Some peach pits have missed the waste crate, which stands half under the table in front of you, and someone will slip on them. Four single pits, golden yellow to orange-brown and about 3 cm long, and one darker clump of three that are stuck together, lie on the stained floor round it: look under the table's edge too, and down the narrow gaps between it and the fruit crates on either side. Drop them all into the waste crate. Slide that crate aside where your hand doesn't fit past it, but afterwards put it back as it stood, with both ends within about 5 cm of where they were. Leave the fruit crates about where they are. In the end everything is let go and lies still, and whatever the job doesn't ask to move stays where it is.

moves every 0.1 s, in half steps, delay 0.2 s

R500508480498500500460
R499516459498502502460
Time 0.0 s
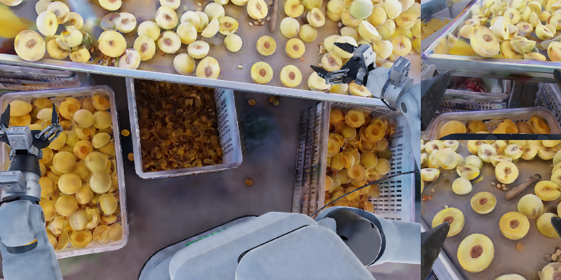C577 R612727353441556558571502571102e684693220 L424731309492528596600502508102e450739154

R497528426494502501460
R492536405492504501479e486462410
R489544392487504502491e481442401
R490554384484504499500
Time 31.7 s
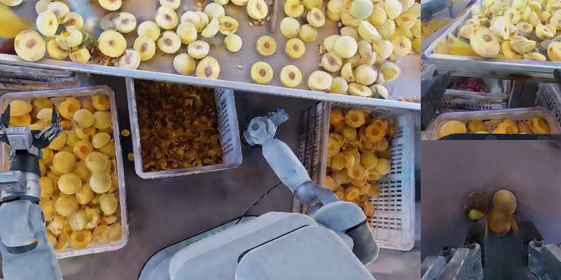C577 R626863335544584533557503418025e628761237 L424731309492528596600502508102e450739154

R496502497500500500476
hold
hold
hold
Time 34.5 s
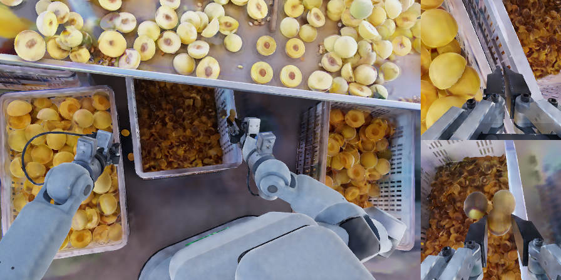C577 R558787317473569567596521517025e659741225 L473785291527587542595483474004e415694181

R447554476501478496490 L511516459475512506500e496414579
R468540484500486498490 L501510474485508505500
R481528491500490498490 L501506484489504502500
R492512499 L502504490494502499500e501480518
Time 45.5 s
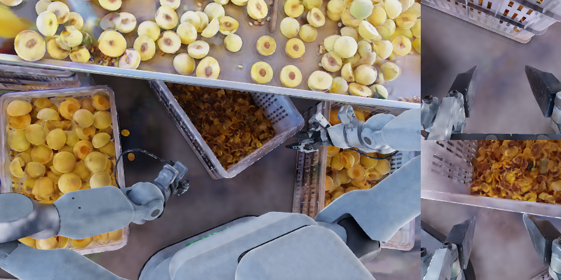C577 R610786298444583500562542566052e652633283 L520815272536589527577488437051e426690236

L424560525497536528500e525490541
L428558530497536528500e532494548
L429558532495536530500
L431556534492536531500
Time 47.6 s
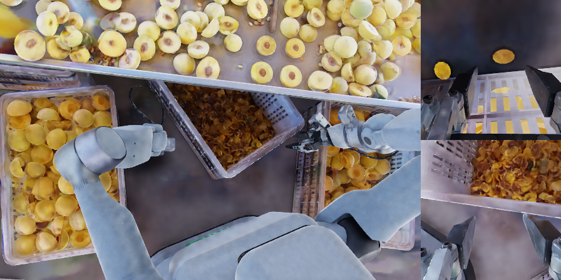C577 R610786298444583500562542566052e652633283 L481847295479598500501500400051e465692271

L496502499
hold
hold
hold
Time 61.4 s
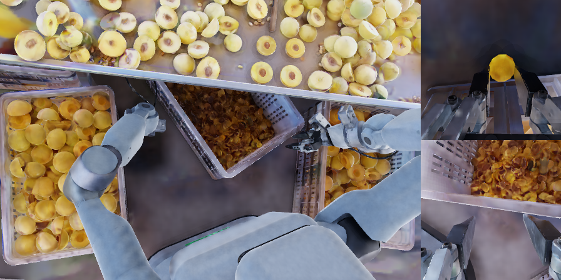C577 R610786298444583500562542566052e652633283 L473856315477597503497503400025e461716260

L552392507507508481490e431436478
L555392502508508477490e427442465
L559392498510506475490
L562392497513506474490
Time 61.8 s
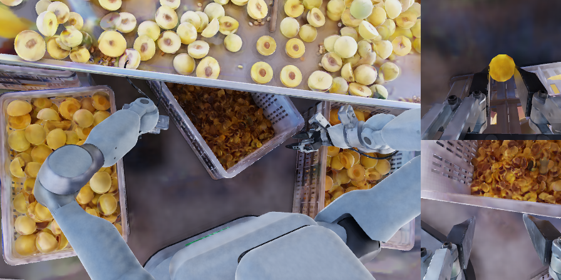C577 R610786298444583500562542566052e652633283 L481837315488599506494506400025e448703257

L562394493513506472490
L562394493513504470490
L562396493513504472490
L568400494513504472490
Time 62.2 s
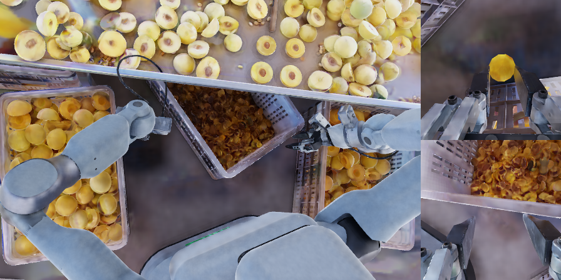C577 R610786298444583500562542566052e652633283 L494817313508599514492514401025e436694248

L572402493513502472490
L576408495511500473490
L582414496511502473490
L593428500509502473490
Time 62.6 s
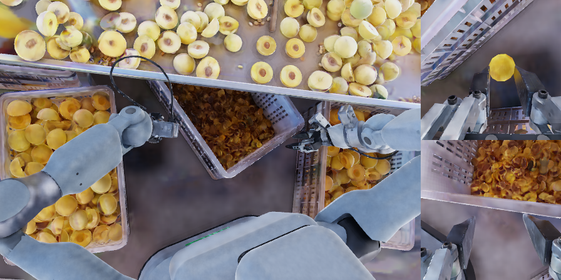C577 R610786298444583500562542566052e652633283 L508799310529594521494523403025e428690239

L599444501507500475490
L607474503502500478490
L611496504499498482490
L603528504496498487490e546566541
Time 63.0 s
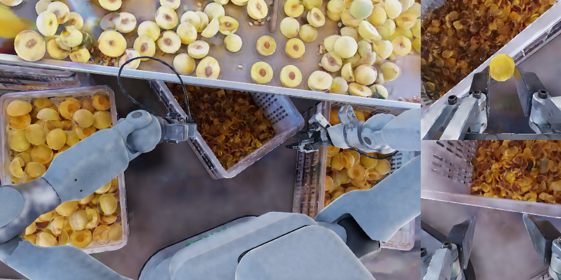C577 R610786298444583500562542566052e652633283 L528786310546585525498529404025e427692238

L597548503494498489490e552570540
L575556503493496493490
L555552502494496497490
L532540504
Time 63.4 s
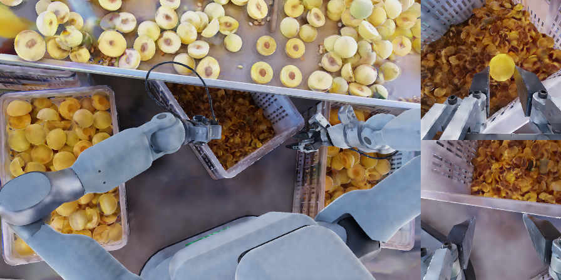C577 R610786298444583500562542566052e652633283 L550792309554581522502526403025e436704245

L522530502498496500490
L505516505
L497506504
L495502507
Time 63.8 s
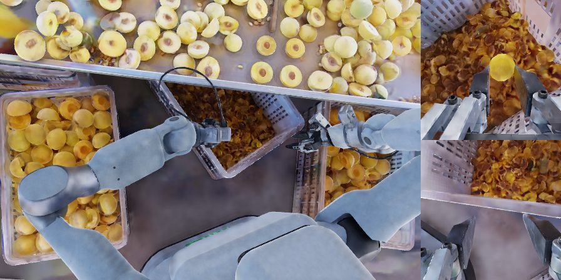C577 R610786298444583500562542566052e652633283 L557799308556580521504523403025e442710248

L495502507
L495500507
L495500507
L495500505
L497500504
hold
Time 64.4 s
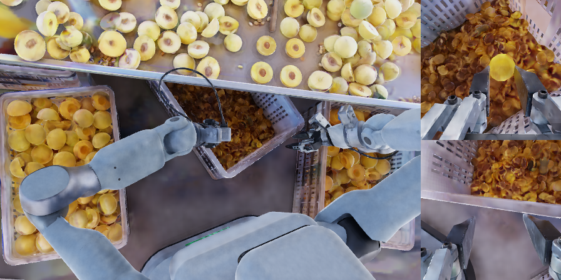C577 R610786298444583500562542566052e652633283 L557800309555581522504523403025e442711248

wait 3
L500500500500500500528
L500500500500500500528
L500500500500500500525
L500500500500500500509
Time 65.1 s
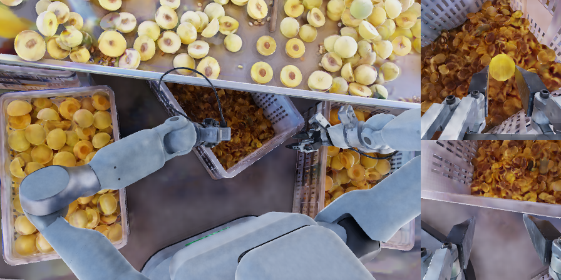C577 R610786298444583500562542566052e652633283 L557800309555581522504523403035e442710249

hold
hold
hold
hold
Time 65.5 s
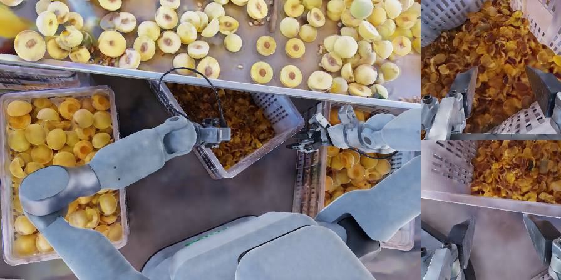C577 R610786298444583500562542566052e652633283 L557800309555581522504523403051e442710249

L500502498496492501500
L499502494494486501500
L507502485492476501460
L506504479487468502460
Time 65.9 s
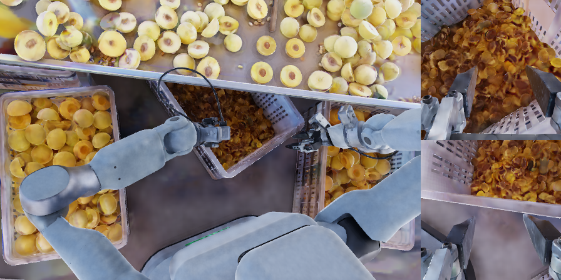C577 R610786298444583500562542566052e652633283 L556800309553582523508522403051e442711248

L509504473484464501466e509504508
L508504475484462501485e515454541
L504506478487464506495
L500508478486464508500
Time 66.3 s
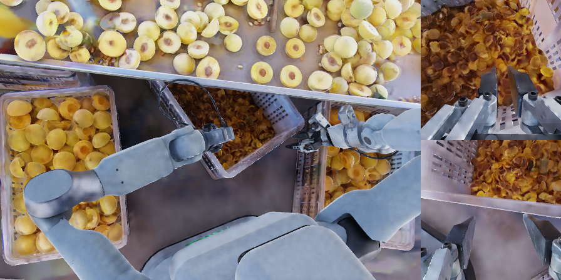C577 R610786298444583500562542566052e652633283 L557801305546585527533512406010e444714248

L503508474485464505500e527484531
L504506476487464506500e527502521
L504506478487464504500
L510506477486462501500
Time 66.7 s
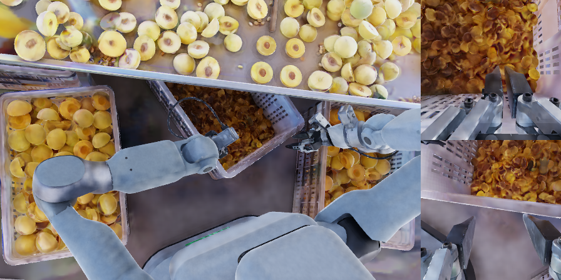C577 R610786298444583500562542566052e652633283 L556803301532590529561504421006e449709256

L510506477484460501500e532518514
L512504478484460501500e536502525
L503506484487462506500
L503508482487462506500
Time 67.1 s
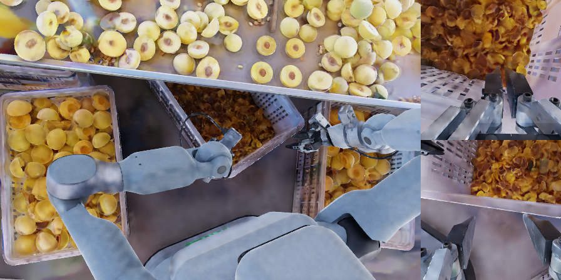C577 R610786298444583500562542566052e652633283 L557804296524593527579497439006e454714257

L508508479485460503500
L507506481484460501500e531518510
L507506481484460501500e531514510
L503506484485460503500
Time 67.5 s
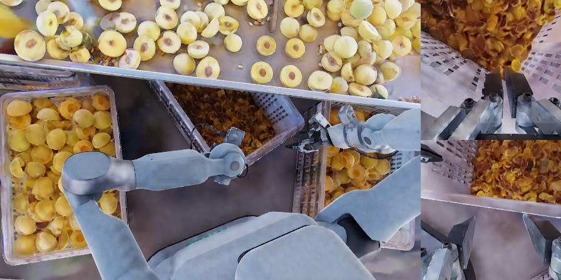C577 R610786298444583500562542566052e652633283 L557806291512597521593496464006e461717260

L505506485487466504500
L506506487489472502500
L506504491494480501500
L503504492494486501500e509482516
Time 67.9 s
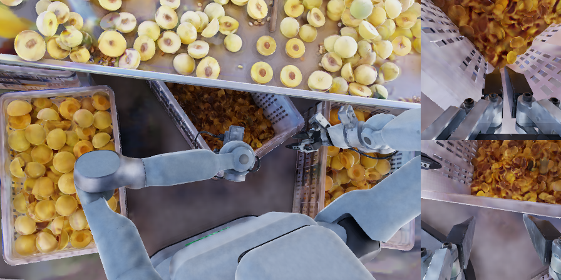C577 R610786298444583500562542566052e652633283 L558807288505599514599496490006e466720261

L503502494496492499500e505476517
L497500506
hold
hold
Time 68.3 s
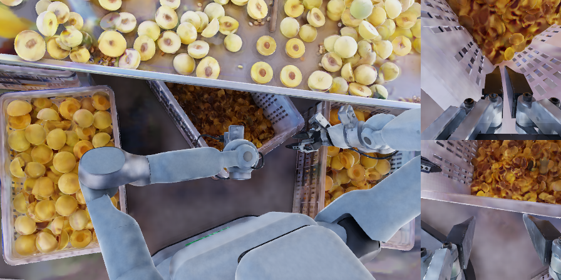C577 R610786298444583500562542566052e652633283 L559808286504599511600496499006e468719263

hold
L494500499
L488500498500502500500
L488500498
L490498498500504500500e492474511
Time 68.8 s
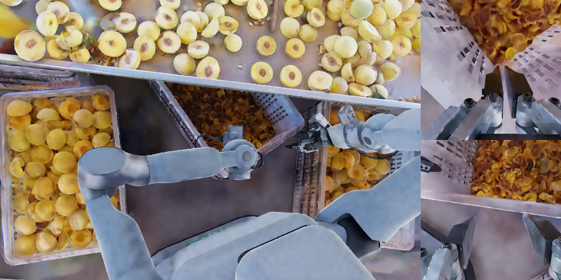C577 R610786298444583500562542566052e652633283 L558808286504599511600496499006e468718263

L491498496e492470513
L486498500
L485502495500504500500
L479504492
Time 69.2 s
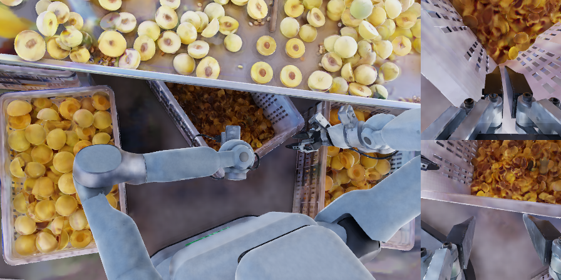C577 R610786298444583500562542566052e652633283 L556807286505599511600496497006e466715264

L471504491499504504500
L465504490499506504500e478480498
L461506489500506502500e472478495
L455506488497506504500
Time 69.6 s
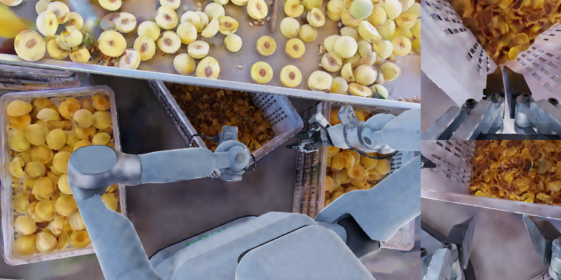C577 R610786298444583500562542566052e652633283 L554807286506599512600495494004e463713263

L451506487497508504500
L451506487499508504500
L449506489499508504500
L451506489497508504500
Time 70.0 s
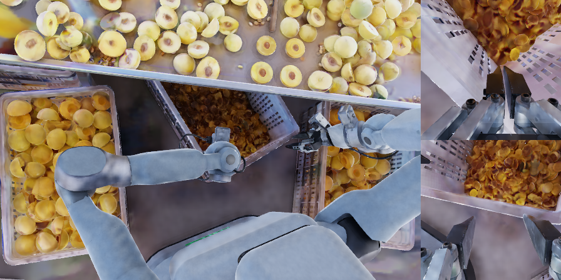C577 R610786298444583500562542566052e652633283 L547807284506599511599495489004e457709261

L449506491500508502500
L449506491500508502500
L447506491497508504500
L449506491497508504500
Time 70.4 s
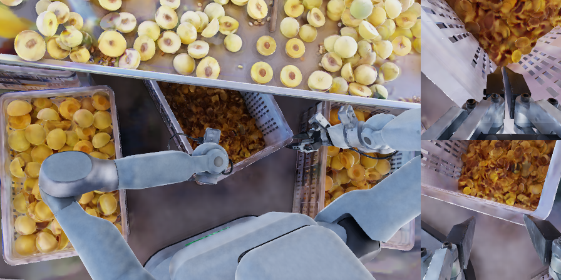C577 R610786298444583500562542566052e652633283 L539807283507599511598495482004e449706257

L448506493499508504500
L446506494499508504500
L446506494499508504500
L446506496499506504500
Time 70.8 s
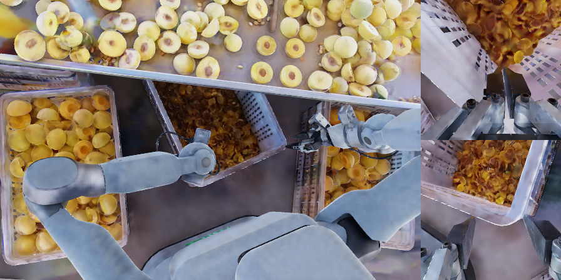C577 R610786298444583500562542566052e652633283 L531807283508599510597495476004e443703253

L448506497499506504500
L448504497499508504500
L448504497500508502500e478460488
L447506501500508502500e479452492
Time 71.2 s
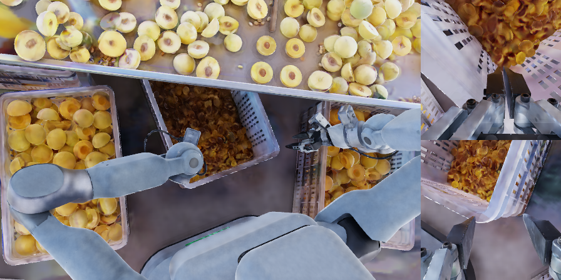C577 R610786298444583500562542566052e652633283 L524807282508599510596495471004e438699250

L443506502499508506500
L441506502499506506500
L444506504499506504500
L444506504499506504500e489450496
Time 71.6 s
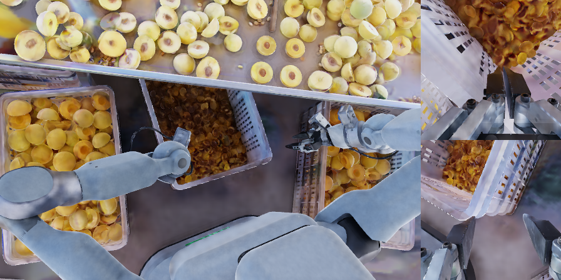C577 R610786298444583500562542566052e652633283 L516807283509599510593495464004e434692247

L444506506499506504500e493440503
L438504507501508506500
L437504509501508506500
L442506508499506504500e495458495
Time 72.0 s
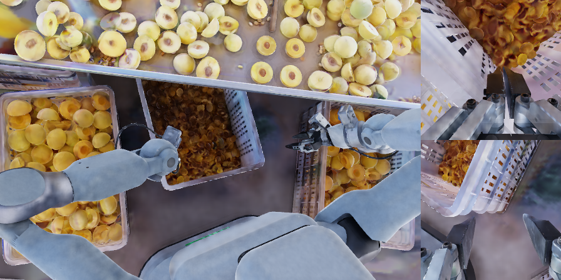C577 R610786298444583500562542566052e652633283 L509807283510599509591494459004e432684246

L445506511499506504500e502450502
L439504511501508506500
L439506511501506506500
L443504510499504504500e504462501
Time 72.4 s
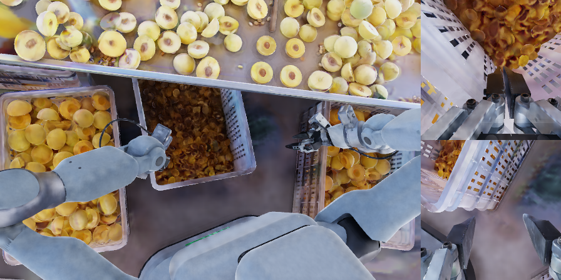C577 R610786298444583500562542566052e652633283 L500807285510599508588495452004e431676245

L452504510499504504500e512454512
L452504510501504506500
L480484511509502497500
L506460509516500489500e486460473
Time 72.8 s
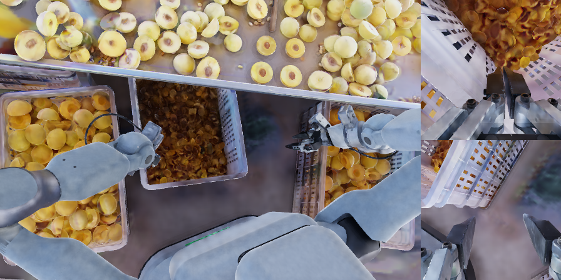C577 R610786298444583500562542566052e652633283 L495807286511599508586494449004e430670244

L519424505524500482526e472444442
L525400498527502476526
L520388491527502472540
L517386487527502472540
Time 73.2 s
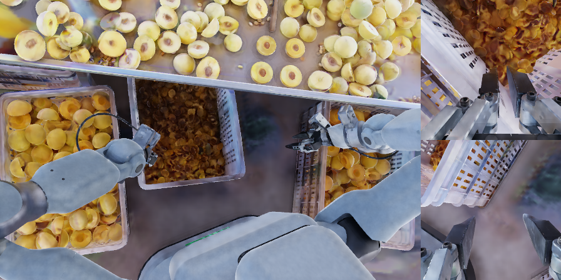C577 R610786298444583500562542566052e652633283 L495797289520596521585493448018e426664235

L510432490515500484540
L505478493505500495540
L503498496500500500538
L500500498500500500526
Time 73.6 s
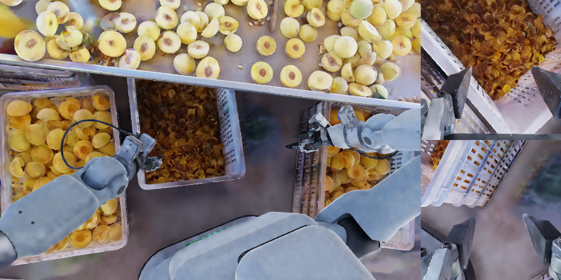C577 R610786298444583500562542566052e652633283 L498780287534588534584489446069e418659214

L502500498500500500512
hold
hold
hold
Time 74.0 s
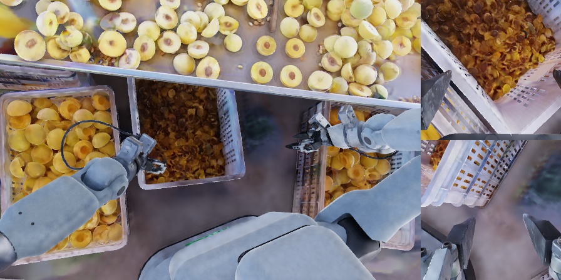C577 R610786298444583500562542566052e652633283 L498780287533588534584489446100e418659214

hold
hold
hold
hold
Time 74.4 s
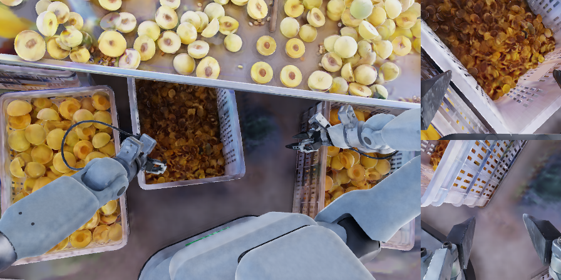C577 R610786298444583500562542566052e652633283 L498780287533588534584489446100e418659214

hold
hold
hold
hold
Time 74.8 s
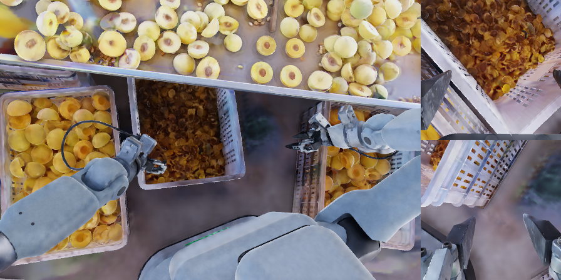C577 R610786298444583500562542566052e652633283 L498780287533588534584489446100e418659214

hold
hold
hold
hold
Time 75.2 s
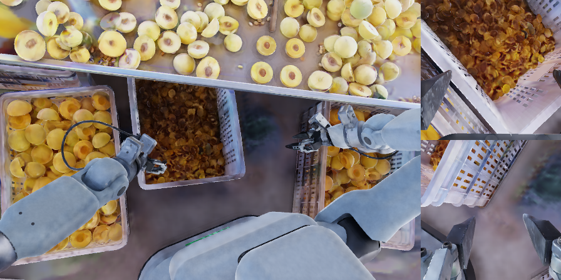C577 R610786298444583500562542566052e652633283 L498780287534588534584489446100e418659214

done
